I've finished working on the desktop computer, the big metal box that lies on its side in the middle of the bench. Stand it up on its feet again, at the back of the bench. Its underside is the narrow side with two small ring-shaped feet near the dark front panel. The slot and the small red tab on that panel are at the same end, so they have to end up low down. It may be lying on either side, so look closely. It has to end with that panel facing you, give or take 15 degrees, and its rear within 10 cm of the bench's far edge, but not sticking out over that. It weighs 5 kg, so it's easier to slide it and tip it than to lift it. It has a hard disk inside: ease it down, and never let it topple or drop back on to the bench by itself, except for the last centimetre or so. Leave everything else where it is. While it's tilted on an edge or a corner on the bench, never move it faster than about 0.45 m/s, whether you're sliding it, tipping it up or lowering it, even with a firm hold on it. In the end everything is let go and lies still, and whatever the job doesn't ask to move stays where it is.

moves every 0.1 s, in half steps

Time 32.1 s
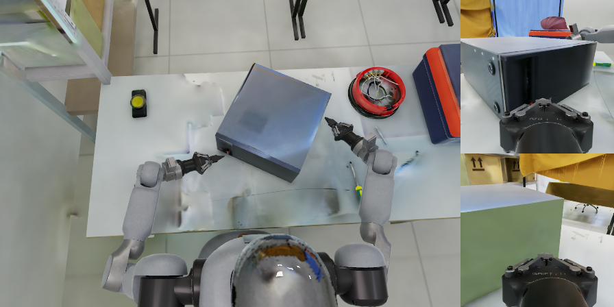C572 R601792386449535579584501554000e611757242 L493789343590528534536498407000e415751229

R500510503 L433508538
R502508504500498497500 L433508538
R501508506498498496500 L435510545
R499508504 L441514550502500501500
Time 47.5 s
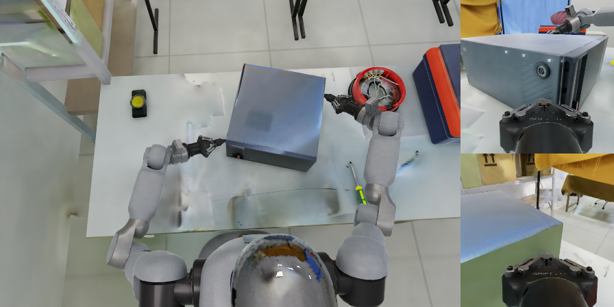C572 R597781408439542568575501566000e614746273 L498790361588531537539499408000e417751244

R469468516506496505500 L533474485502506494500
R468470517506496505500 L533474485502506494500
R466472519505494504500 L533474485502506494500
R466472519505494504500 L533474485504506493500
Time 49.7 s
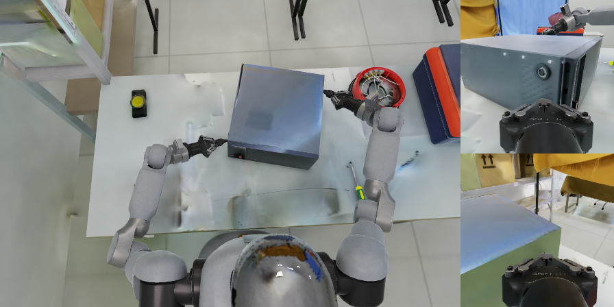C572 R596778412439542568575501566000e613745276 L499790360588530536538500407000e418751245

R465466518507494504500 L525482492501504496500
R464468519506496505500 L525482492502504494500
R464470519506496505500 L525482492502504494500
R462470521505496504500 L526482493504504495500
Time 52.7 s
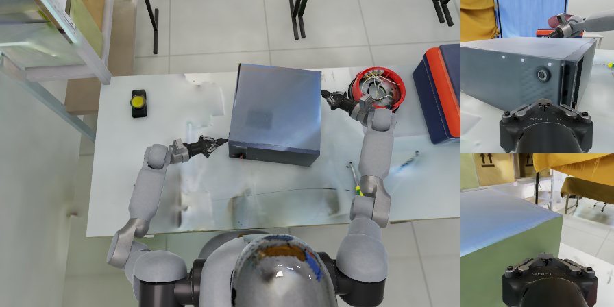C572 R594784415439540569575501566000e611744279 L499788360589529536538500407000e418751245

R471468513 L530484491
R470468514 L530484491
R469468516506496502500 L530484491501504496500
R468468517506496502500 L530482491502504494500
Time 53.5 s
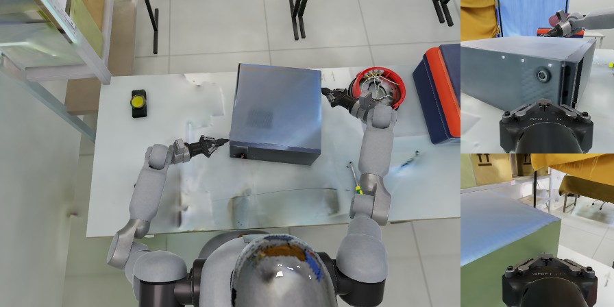C572 R594782417441541569576501565000e610744280 L500788360588530536538499408000e418751244

R500500500
R495500496 L496506502
R496500499 L497506500
R496500499 L497506500
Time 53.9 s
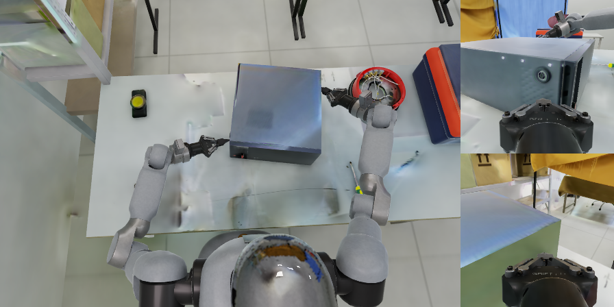C572 R594782417441541569576500565000e610744281 L500788360589529536537500407000e418751245

R496500499 L497506500
R496500499 L499506502
R487498500503496503500 L505504497498500499500
R480496499505492504500 L512502495500502497500
R475488502502494504500 L518496494
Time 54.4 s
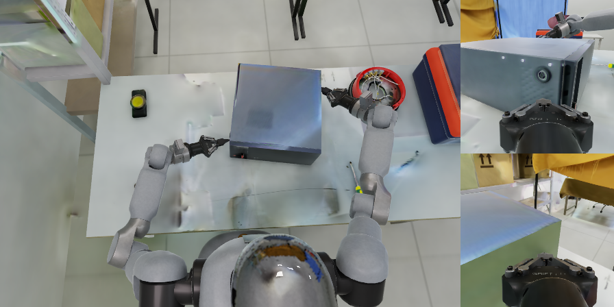C572 R594782417440540569575500566000e610743281 L500788360589528536537500407000e418751245

R471482504 L522494492
R467472509 L525488492
R466464513503496503500 L528484492
R465464515506494502500 L528484492
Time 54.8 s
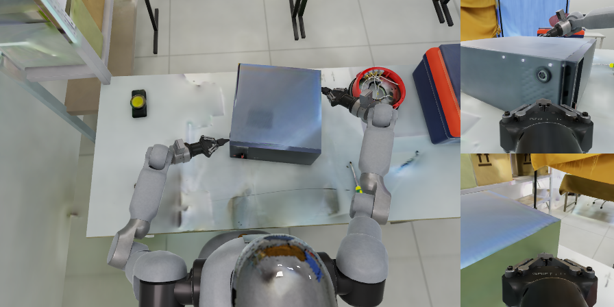C572 R594782417440542568576502565000e610743281 L500788360588530536538499408000e418751244

R463464516507494504500 L526484493
R462462518507494504500 L525484492
R459462521507496504500 L526482490501504496500
R457464524506496505500 L528482492501504496500
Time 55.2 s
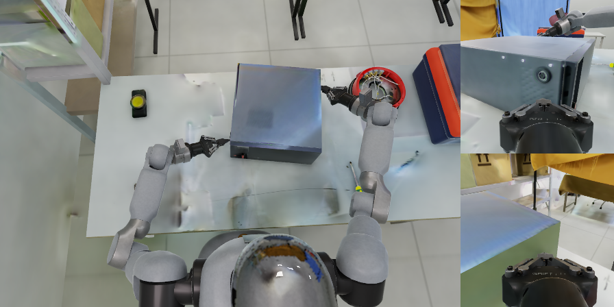C572 R593781418441542569576501565000e610743282 L501788360588530536539499408000e418751244

R457464524506496505500 L525482492501504496500
R500500500500500500500 L500500500500500500500
R500500500
R496498499
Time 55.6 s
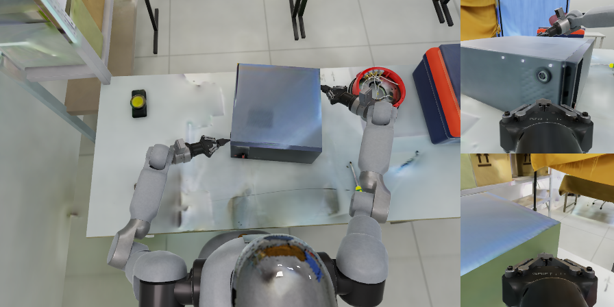C572 R593780419441542569576501565000e610743282 L501788360588530536538499408000e418751244

R497498503
R496498502
R496498502
R487496503506496502500 L508496496503504497500
R480494502509494505500 L512496495504506495500
R476488504506496505500 L516492493502504494500
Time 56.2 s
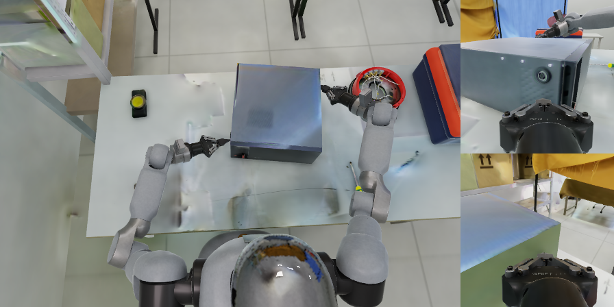C572 R593780419440540569575499566000e610743282 L501788360589529536537500407000e418751245

R471480507 L520488491
R468470510 L523482491
R466462513 L528478492
R465462515505496504500 L525478492
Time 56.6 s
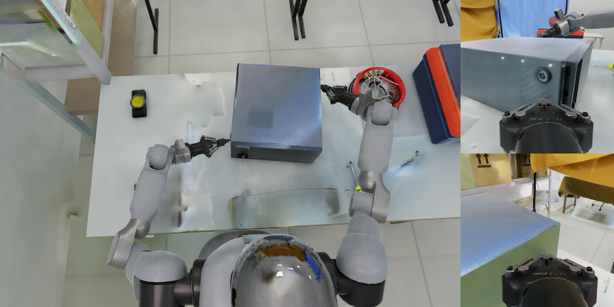C572 R593780419441541569576501565000e610743283 L501788360588529536538499408000e418752244

R465462515505494504500 L525478492503506497500
R462462518506494502500 L525478492503506497500
R461464519507494504500 L525478492503504497500
R459464521506494505500 L525478492504504495500
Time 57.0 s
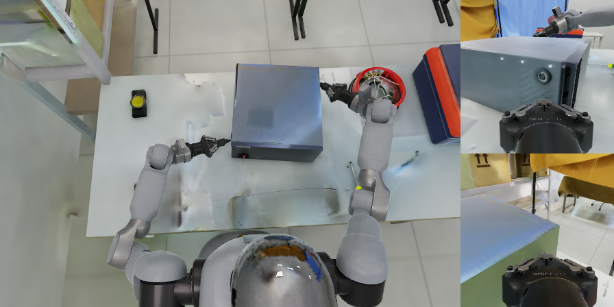C572 R592779421441542569576500565000e609742284 L502788359588530536538499407000e418752244

R459466521506494505500 L524476493502504494500
R458468520506496505500 L524478493502504494500
R500500500500500500500 L500500500500500500500
R500500500
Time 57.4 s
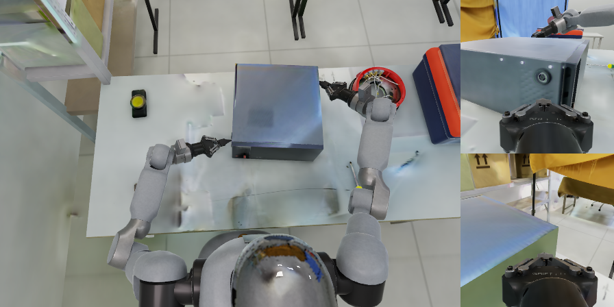C572 R592778422441541569576500565000e609741285 L502787359589530536538499407000e418752244

R497500495
R499500494
R501500496
hold
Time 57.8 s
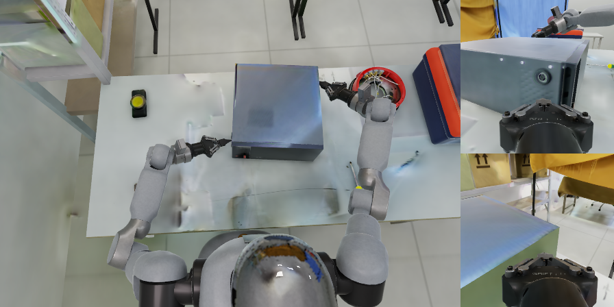C572 R592778422441541569576500565000e609742284 L502787359589530536538499407000e418752244

hold
R493498496505498504500 L511496496503502497500
R484498497506494505500 L522494492504504495500
R479492501503496505500 L526488490501504496500
R473486504 L533482488
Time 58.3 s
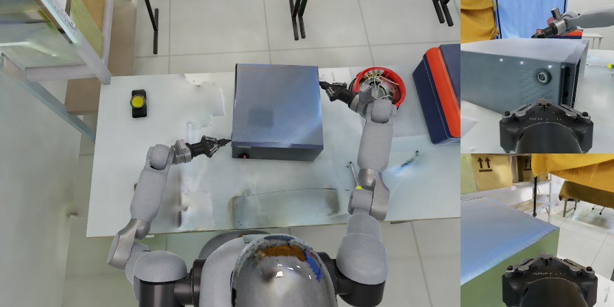C572 R592777421440539570576500565000e609742284 L502787359589529536538500407000e418752244

R471478507 L536478488
R470472509 L540472486501504496500
R468470510 L540472486502506494500
R467472509504494501500 L537470486505506494500
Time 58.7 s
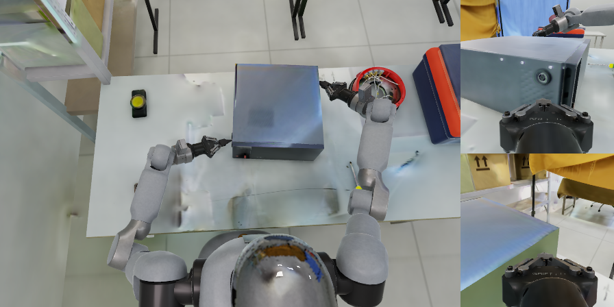C572 R592777422441540570577501564000e609742284 L502787359588531537539499408000e418752243

R464472512506494502500 L537470486505506494500
R463470514505496504500 L537470486504506493500
R500500500500500500500 L500500500500500500500
R500500500 L500500500
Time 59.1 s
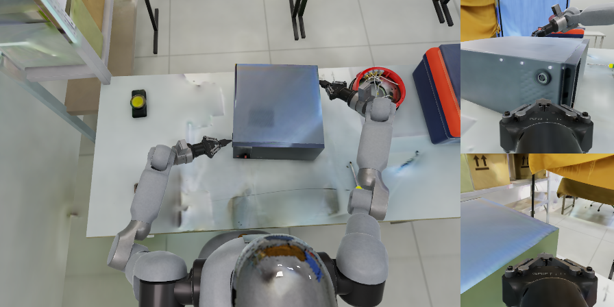C572 R592777422441541570577501564000e609742284 L503787359588531537539499408000e418752243

R501502493 L499504504
R501502493 L499504504
R501502496 L500502503
L499502502
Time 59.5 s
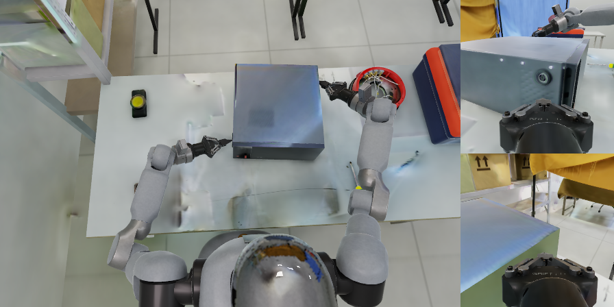C572 R592776422441540570576500564000e609742284 L503787359588531536538499408000e418752244

hold
R491500498502498501500 L507500498501504496500
R483498499503496503500 L517498496504506493500
R477492499 L519496495502504494500
R472486503 L522492492
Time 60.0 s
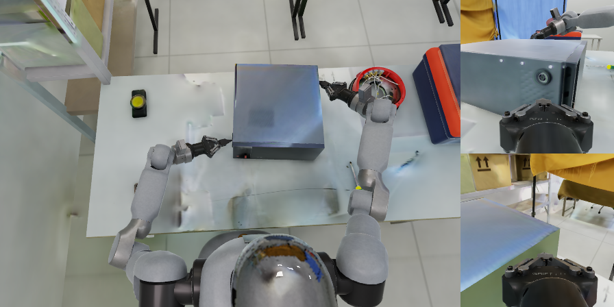C572 R592776422441540570576500564000e609742284 L503787359589528535537500407000e419752244

R469478506 L525486492
R467470509 L526482493
R465470510503496503500 L526482493
R464470512505494504500 L526482493
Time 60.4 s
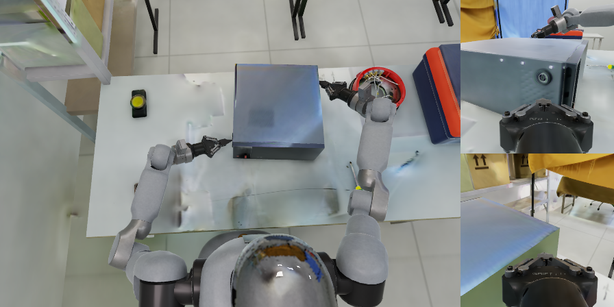C572 R592776422442542570577501564000e609742284 L503787359589529536538499407000e419752244

R462468515505494504500 L528482492
R460468517506496502500 L528480492501504496500
R459470518506496502500 L528480492501504496500
R455470520505494504500 L526480493504504495500
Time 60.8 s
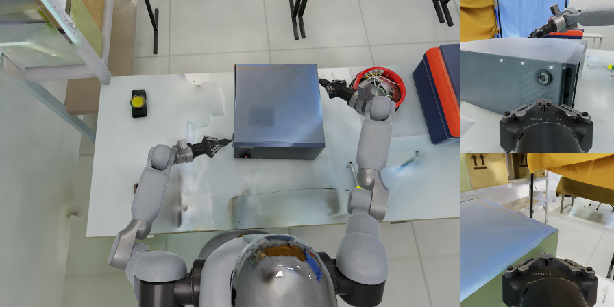C572 R591775423442542570578500563000e608742285 L503787359589530536538499407000e419752244

R455470520505494504500 L526480493504504495500
R500500500500500500500 L500500500500500500500
R500500500
R501500496
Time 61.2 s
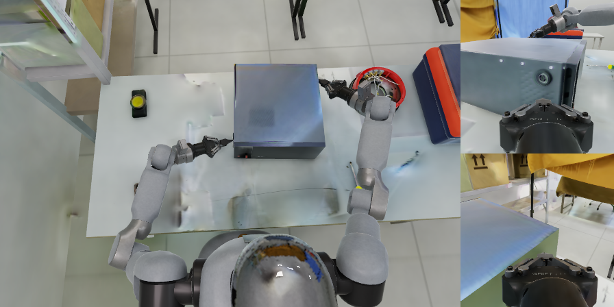C572 R591775423442542570577501563000e608742285 L503787359589530536538499407000e419752244

R507500495
R507502498
R506500502
R506498502
R523498478506494505500 L490498500
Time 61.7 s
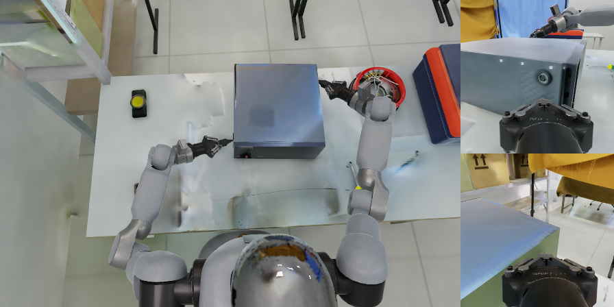C572 R591775421441540570576500565000e609742284 L503787359589529536538499407000e418752244

R541498453510488510500 L480498499499502502500
R547508456505492509500 L476498501
R526510449505492509500 L475506508500502503500
R509502435510490510500 L477514509
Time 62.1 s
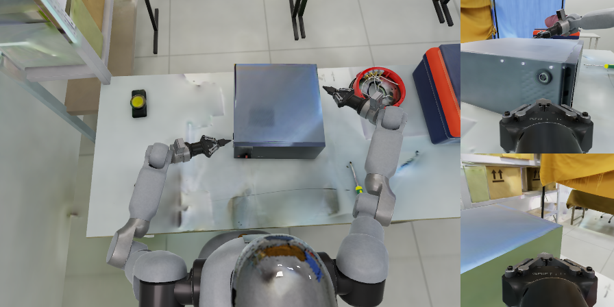C572 R596774411432531567570502571000e613743279 L501787359589530534535499406000e417751245

R512508429508490509500 L474518512499500504500
R509504430508488509500 L481524510
R506498430510488510500 L484522513
R506502430510490510500 L488524511499502504500
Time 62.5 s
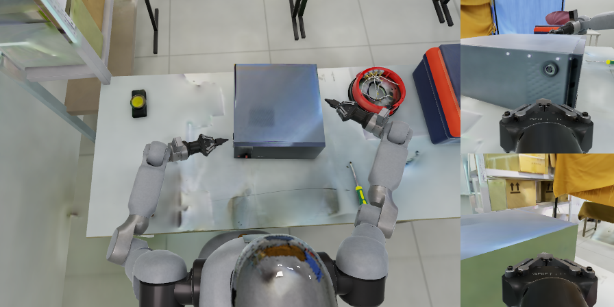C572 R597774396424521562563502577000e615746271 L498790361589531533535499406000e418751248

R503504430508490509500e525508451 L494524511
R503502427510488510500e532502451 L494524513
R501510426508488506500 L494526511499502502500
R500512428506490508500 L495526512
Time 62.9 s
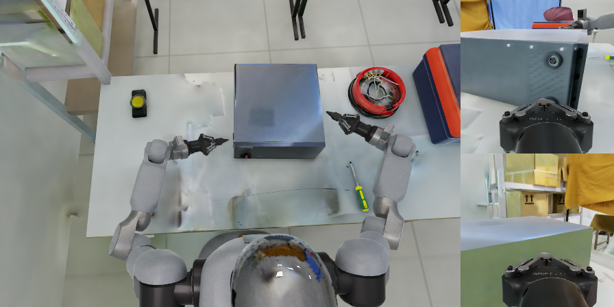C572 R597774382418511556556501583000e620748262 L498794363589532531533500406000e419751251

R499504432506490508500 L496522515
R501502442505492507500e527494458 L498524509497500503500
R502500460503496505500e535486464 L496516507
R496512463 L501508506
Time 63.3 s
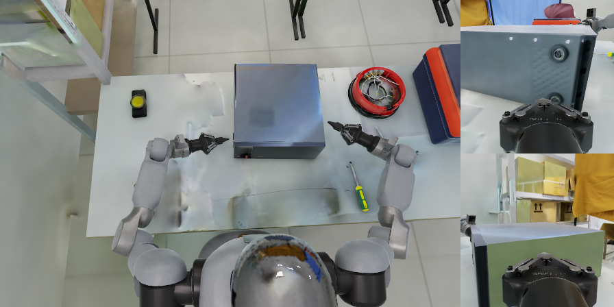C572 R597773372415504553553500585000e623747254 L499797364589533530532499405000e421751254

R488508467 L503508503
R489502473 L504508501
R494498479e529484467 L502506504
R496498483e536478472 L500504503
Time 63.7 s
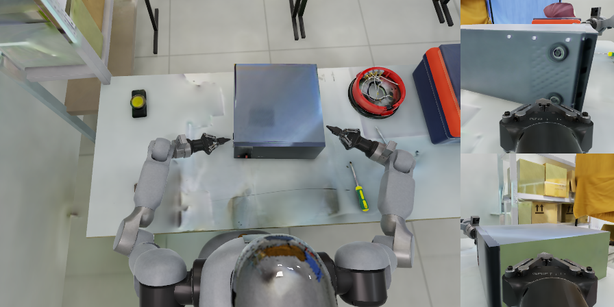C572 R595773367415504553553500585000e626747248 L501798364589533530532499405000e422751254

R492510481 L499504504
R491506485 L497504503
R496502489 L499504502
R498500490e524482486 L499504502
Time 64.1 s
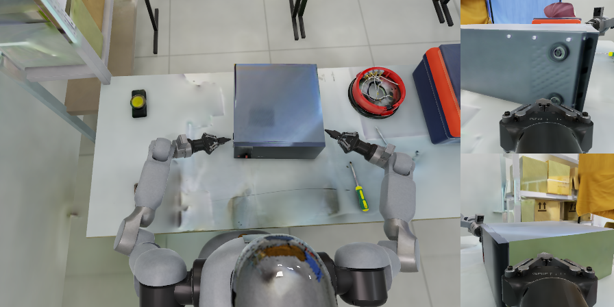C572 R594773364415504552553501585000e628745244 L501799365589533530532499405000e422751254

R499500492e527478486 L500504503
R496508489
R497506495 L496502502
L495502503
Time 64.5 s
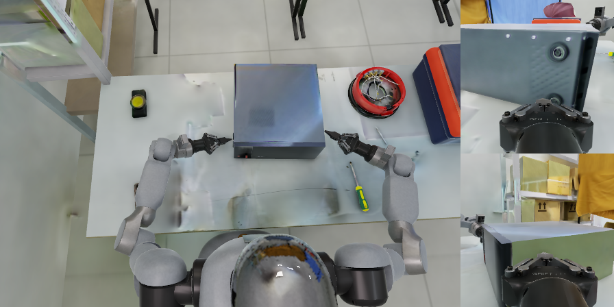C572 R593774363415505552552501585000e631743243 L502799365589533530532499405000e422751255

L495502503
L496502502
L496500502
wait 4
R492500501 L504502501
R485502503501498498500 L509504502
R486502501 L510502500
R487500503e512490505 L513500497
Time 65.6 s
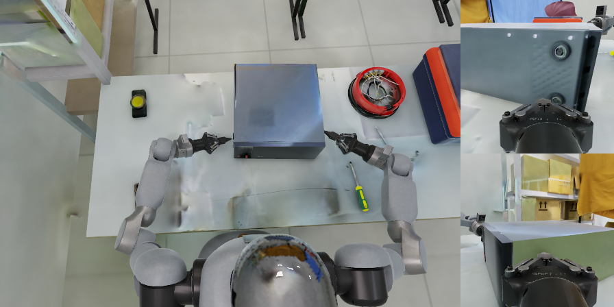C572 R591774363415505552552500585000e631743242 L502799365589534531533500406000e423752255

R487498503e514486501 L515500497
R490500500 L517500496
R491498498 L516500493
R490500497 L515498491
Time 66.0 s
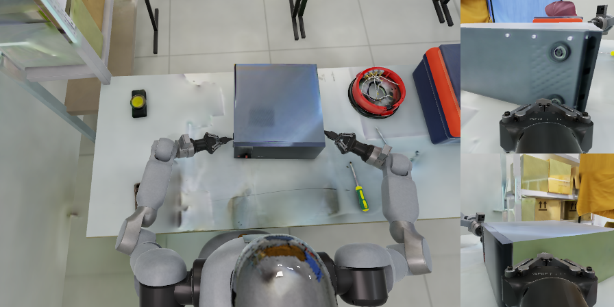C572 R590774363415505552552500585000e633741242 L503799365589534531533500406000e423752255

R490500497 L515498491
R487500497e510490500 L516498493
R485500496e513488500 L518498491
R484500494 L518498491
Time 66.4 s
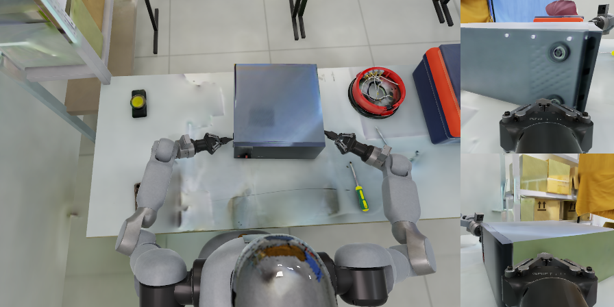C572 R590774363415505553553500585000e635740242 L503799365588534532534500406000e423752254

R485500496 L516498493
R485500496 L516498493
R485500496 L516498493
R485500496 L516498493
R485500496 L518498491
R485500496 L518498491
R485500496 L516498493
R485500496 L516498493
R485500496 L516498493
R485500496 L516498493
R485500496 L516498493
R485500496 L518498491
R479498493500492503500 L519496490
R474496491500486503500 L522494489
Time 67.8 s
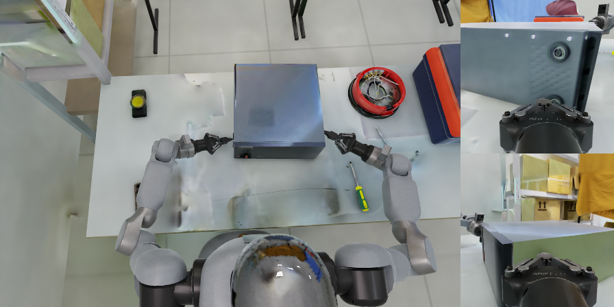C572 R590774363415505552552500585000e635739243 L503799365588535532534500406000e423752254

R469492493500484500500 L526494488
R467486493500484500500 L527494486
R464474496500486503500e510484519 L527494486
R463464498502488504500e514482514 L527492486
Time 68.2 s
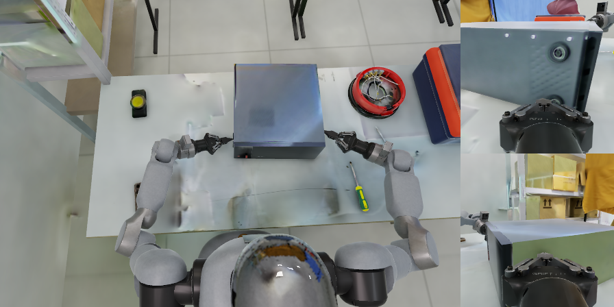C572 R591774363413508548548501588000e636738246 L503799365588535533535500406000e423752253

R458458497503490503500 L527492486
R500500500500500500500 L500500500500500500500
R500500500500500500500
R499508502
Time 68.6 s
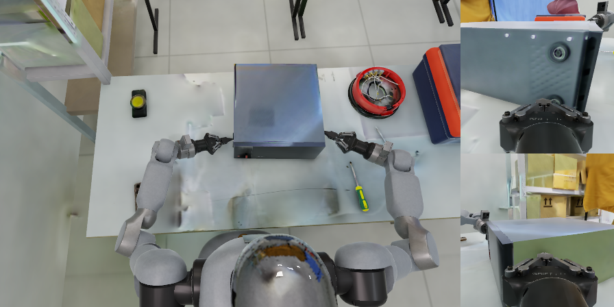C572 R590775363412509547548502588000e636738246 L503799365588535533535500406000e423752253

R500504503 L504498498
L504498498
hold
hold
R502496501505496504500 L509500495501504498500
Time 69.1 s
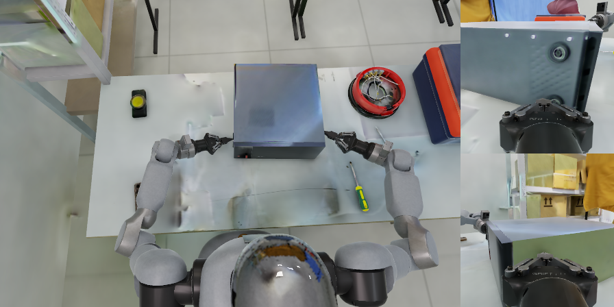C572 R590775363412508547547502588000e636738246 L503799365588535533535500406000e423752253

R503492500508492506500 L515502489500506497500
R503486505505496504500 L520502485
R504478508 L522502482
R499482504e520478501 L525502482
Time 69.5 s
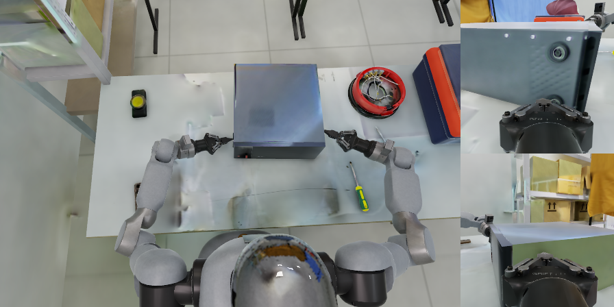C572 R591772363411505545545500589000e635738249 L503799365588535533535500406000e423752253

R497492500e520478504 L527504480
R494504495 L527504480
R493500499 L525502482
R491498498 L532504477500506497500
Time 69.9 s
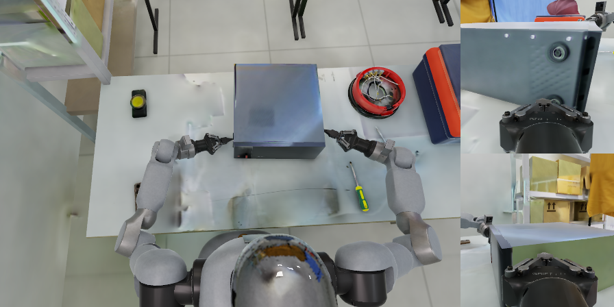C572 R590772363411505545545500589000e638735249 L503799365588535533535500406000e423752253

R490498497 L537506471500506497500
R487498497e512486502 L537506471498506499500
R484500494e513484503 L536504472498506499500
R484500494 L536504472497508497500
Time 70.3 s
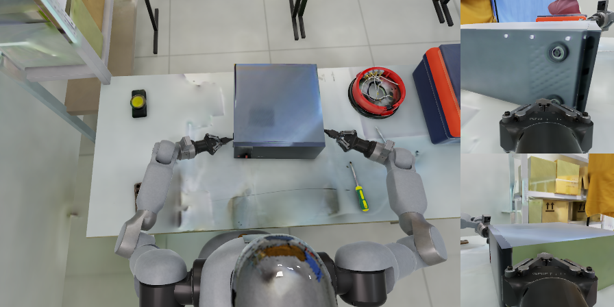C572 R590772363411505546546500589000e640733248 L503799365587535534536501407000e422752252

R485500496 L537504471497508497500
R485500496 L536506472497508497500
R485500496 L536504472497508497500
R485500496 L536504472497508497500
R485500496 L536504472497508497500
R485500496 L536504472498508496500
R485500496 L536504472498508496500
R485500496 L540506471497508497500
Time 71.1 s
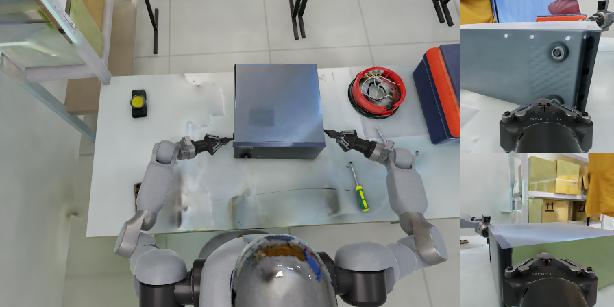C572 R590772363411505546546500589000e640733248 L503799365587535534536501407000e422752252

R485500496 L542506467497508497500
R485500496 L544506466497508497500
R485500496 L548506464497508497500
R485500496 L550508461498510496500
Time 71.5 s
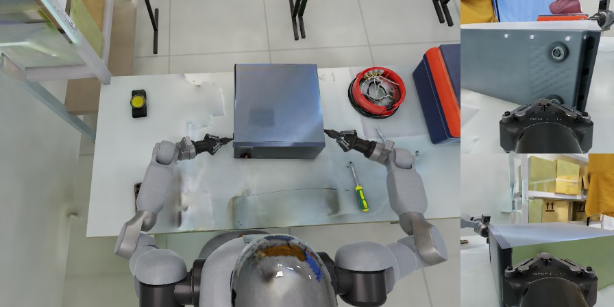C572 R590772363411505546546500589000e640733248 L503799365587535535537502407000e422753251

R485500496e506488508 L551508459498510496500
R485500496e509486508 L556508458495510496500
R484500494 L557508456495510496500
R485500496 L561508454495512496500
